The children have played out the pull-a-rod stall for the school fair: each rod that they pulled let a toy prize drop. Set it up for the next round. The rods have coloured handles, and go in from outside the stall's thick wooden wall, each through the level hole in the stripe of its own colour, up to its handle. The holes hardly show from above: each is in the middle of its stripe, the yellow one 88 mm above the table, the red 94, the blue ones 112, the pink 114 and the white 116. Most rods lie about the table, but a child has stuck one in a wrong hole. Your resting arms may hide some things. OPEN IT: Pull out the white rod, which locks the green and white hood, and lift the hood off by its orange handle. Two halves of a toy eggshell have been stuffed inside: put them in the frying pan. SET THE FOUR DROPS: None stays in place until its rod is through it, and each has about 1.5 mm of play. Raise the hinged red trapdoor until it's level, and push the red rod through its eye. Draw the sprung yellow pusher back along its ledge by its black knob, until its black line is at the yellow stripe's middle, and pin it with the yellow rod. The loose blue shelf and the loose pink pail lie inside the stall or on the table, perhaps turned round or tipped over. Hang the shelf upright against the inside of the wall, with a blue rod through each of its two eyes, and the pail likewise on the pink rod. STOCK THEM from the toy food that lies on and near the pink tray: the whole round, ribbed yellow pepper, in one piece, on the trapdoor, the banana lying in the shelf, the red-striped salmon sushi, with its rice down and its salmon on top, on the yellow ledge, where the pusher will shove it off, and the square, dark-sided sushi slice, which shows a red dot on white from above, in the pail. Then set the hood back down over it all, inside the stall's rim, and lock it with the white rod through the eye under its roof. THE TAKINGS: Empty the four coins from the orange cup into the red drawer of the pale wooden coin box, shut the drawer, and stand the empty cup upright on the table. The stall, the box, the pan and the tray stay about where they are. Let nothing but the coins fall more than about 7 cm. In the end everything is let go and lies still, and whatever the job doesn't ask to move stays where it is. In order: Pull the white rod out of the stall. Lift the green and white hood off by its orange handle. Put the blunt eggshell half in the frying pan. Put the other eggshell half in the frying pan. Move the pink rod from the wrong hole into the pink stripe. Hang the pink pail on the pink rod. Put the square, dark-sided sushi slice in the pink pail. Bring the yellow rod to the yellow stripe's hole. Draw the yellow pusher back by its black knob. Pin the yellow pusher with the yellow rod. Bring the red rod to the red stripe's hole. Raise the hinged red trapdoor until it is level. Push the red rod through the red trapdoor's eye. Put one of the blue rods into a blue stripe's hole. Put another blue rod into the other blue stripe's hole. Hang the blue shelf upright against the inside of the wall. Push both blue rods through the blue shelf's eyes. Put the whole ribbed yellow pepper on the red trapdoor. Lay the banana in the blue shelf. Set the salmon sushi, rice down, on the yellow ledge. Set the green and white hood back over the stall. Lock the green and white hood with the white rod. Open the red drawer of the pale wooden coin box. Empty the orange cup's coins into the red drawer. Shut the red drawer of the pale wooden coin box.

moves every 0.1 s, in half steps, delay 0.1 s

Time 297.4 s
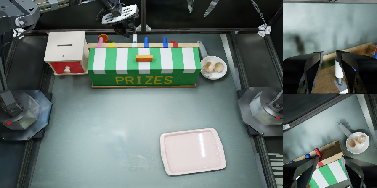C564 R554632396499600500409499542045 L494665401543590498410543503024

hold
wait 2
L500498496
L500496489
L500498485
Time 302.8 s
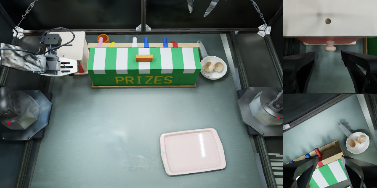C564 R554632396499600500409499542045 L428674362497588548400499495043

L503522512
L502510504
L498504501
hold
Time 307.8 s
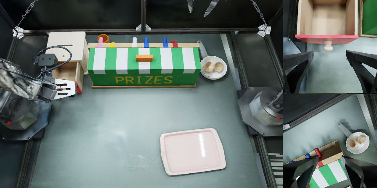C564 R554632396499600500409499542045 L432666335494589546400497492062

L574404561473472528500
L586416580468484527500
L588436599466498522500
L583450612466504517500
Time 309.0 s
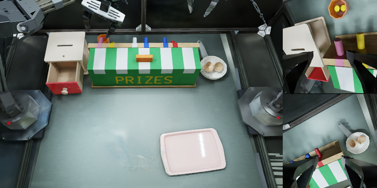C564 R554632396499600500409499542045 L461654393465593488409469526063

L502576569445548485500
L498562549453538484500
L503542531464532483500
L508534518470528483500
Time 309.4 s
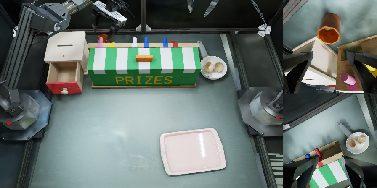C564 R554632396499600500409499542045 L461670404464587465420490559063

L508510512485516487500
L506490508496506491500
L503476507503500492500
L501476506504500494500
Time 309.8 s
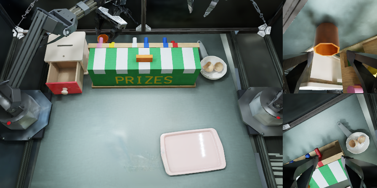C564 R554632396499600500409499542045 L461676405464584459426500567063

L499474507504500494500
L501474506504500494500
L501476506504500494500
L501476506504500494500
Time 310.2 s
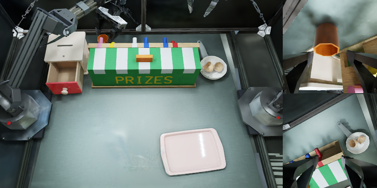C564 R554632396499600500409499542045 L461676405464584459426501567063

L501482502
L501490502
hold
hold
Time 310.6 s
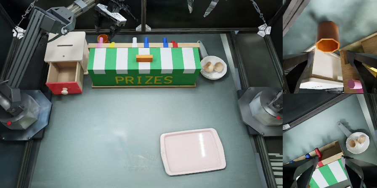C564 R554632396499600500409499542045 L462673406466585460426502567063

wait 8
L494530496499498503500
L488560492
L491564495
L497550499
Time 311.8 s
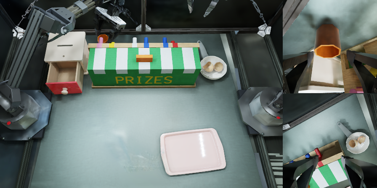C564 R554632396499600500409499542045 L461679405466585460426502567063

L498528501
L500520500
L497520497
L497518497
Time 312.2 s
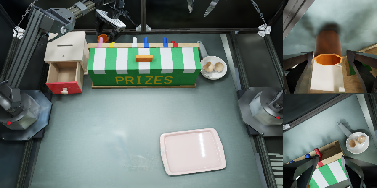C564 R554632396499600500409499542045 L461681406467586461425502567063

L497518497
L497518497
L497516497
L497512497
L499506498
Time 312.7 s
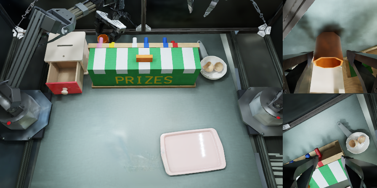C564 R554632396499600500409499542045 L461683406467585460425502567063

L497504499
hold
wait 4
L500500500502500499494
L500500500502500499494
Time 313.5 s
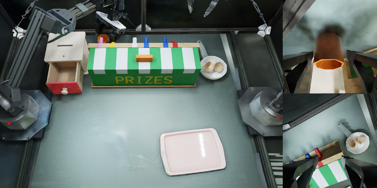C564 R554632396499600500409499542045 L460684405466585460425502566063

L502498499502500499487
L503494501501500497487
L503492501501500497487
L503494501502500499487
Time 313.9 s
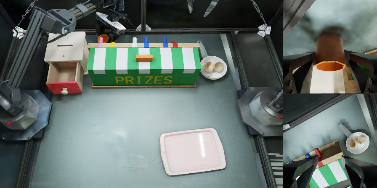C564 R554632396499600500409499542045 L460685405466585460425501566048

L503492501502500499494
L503492501501500497494
L503464501503502497494
L501436502505502496504
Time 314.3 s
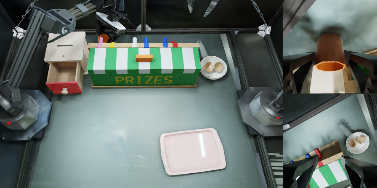C564 R554632396499600500409499542045 L460684405466585460425501566048

L493406494505496498500
L487390486507492501500
L478382479512484501500
L472382473517480499500
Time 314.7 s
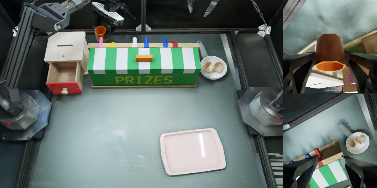C564 R554632396499600500409499542045 L459668404468587462423499564048

L462390460523472498500
L452398451525466497500
L440422435527462497500
L432444426529460496500
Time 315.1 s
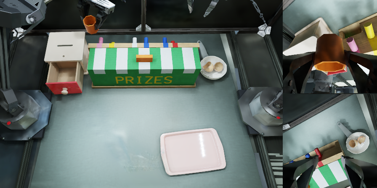C564 R554632396499600500409499542045 L452648396475592470412492548048

L427472415528458494500
L423492412525458493500
L424518409523458492500
L425532411521460493500
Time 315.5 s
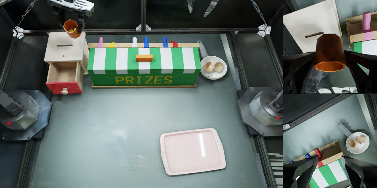C564 R554632396499600500409499542045 L439641381486598483403490521048

L437546419531466495500
L446552428544472500500
L470546457558486507500
L486536482568498515500
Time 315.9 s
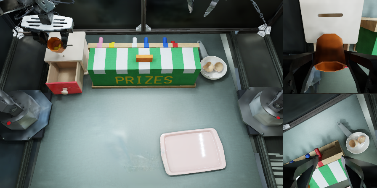C564 R554632396499600500409499542045 L428646367493600505400493494048

L496528502573502520500
L502524505575506521500
L502524505575506526500
L502524504577506531500
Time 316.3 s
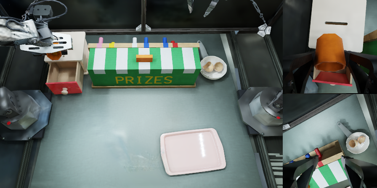C564 R554632396499600500409499542045 L426648365486590542401491486048

L503518501578504533500
L504512500579506530500
L505506496582504531500
L503500492585502532500
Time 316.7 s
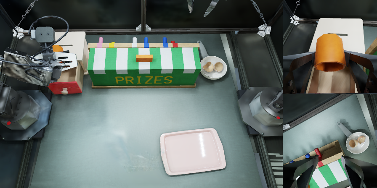C564 R554632396499600500409499542045 L426651364476555580403489479048

L506492489585502532500
L507486486586502530500
L501484488577500529500
L497486488568498529500
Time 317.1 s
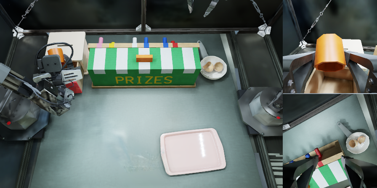C564 R554632396499600500409499542045 L427649362470508595405491471048

L497492493542498525500
L500496496522500519500
L502500499508502514500
L502502499505502511500
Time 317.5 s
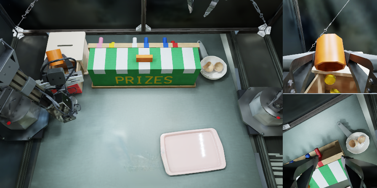C564 R554632396499600500409499542045 L427648361469485594406490467048

L500502500505502511500
L500502500505502511500
L502502499503500507500
hold
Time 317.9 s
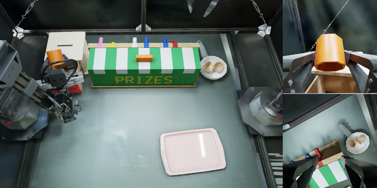C564 R554632396499600500409499542045 L427648361470483594406488468048

hold
hold
hold
hold
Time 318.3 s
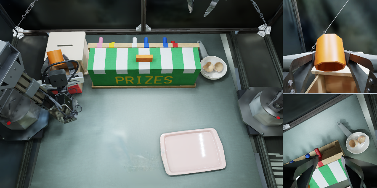C564 R554632396499600500409499542045 L427648361470482594406487467048

L493506510472498495500
L488512518442498489500
L492512521421498481500
L500512520415500477500
L506498519412502474500
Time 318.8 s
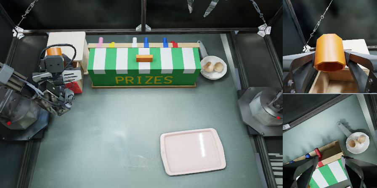C564 R554632396499600500409499542045 L425649363469509595406481471048

L512488517407504469500
L523492479405506488500
L532502440403508508500
L553508393402520522500
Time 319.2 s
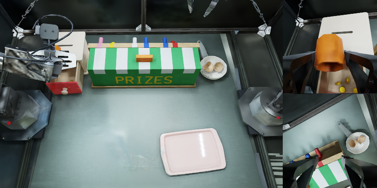C564 R554632396499600500409499542045 L424651364471562573405474484048

L563508367401528525500
L568502358404534521500
L574496357405538514500
L578504362410540505500
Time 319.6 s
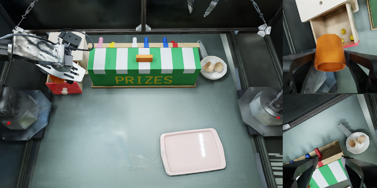C564 R554632396499600500409499542045 L433654340464590524413458526048

L582516365411540498500
L574546377421534494500
L568570388428526491500
L562580404441516487500
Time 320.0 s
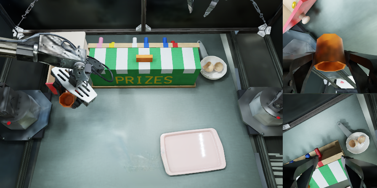C564 R554632396499600500409499542045 L442658320461591488424475561048

L555584418450508487500
L539574445469502490500
L527564468483500492500
L518552486492500493500
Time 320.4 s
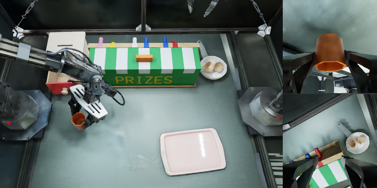C564 R554632396499600500409499542045 L450673306463586464429500571048

L514546492498500495500
L512536497
L511530500
L511516500
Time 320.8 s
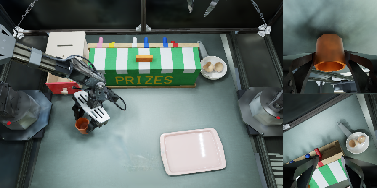C564 R554632396499600500409499542045 L451682304464585462429502571048

L510506498
L513498499
L510498498
L510498498
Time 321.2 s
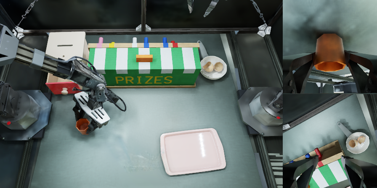C564 R554632396499600500409499542045 L450684304464585462429502571048

L513496499
L510498498
L508498499
L506496499
L504498500
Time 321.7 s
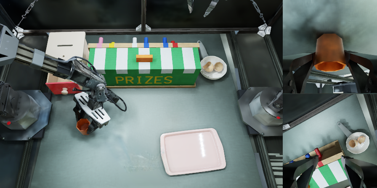C564 R554632396499600500409499542045 L451684304465585461429503571048

L504498500
L504498500
L504498500
L504498500
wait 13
L500500500501498502516
L500498500501498502516
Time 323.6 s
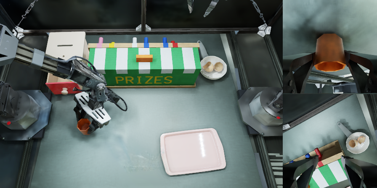C564 R554632396499600500409499542045 L452684304466586461429503571048

L497500499501500502511
hold
hold
hold
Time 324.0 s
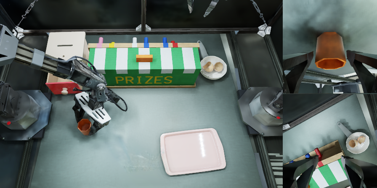C564 R554632396499600500409499542045 L452684304465586461429503571063

hold
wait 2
L511474510501498497500
L522446519502496495500
L511426519508496499494
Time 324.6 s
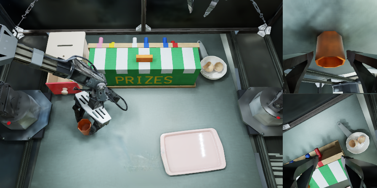C564 R554632396499600500409499542045 L453681304466586462429503570063

L492420517515496504494
L442442522546486519487
L399466530574478528487
L388482544593472522487
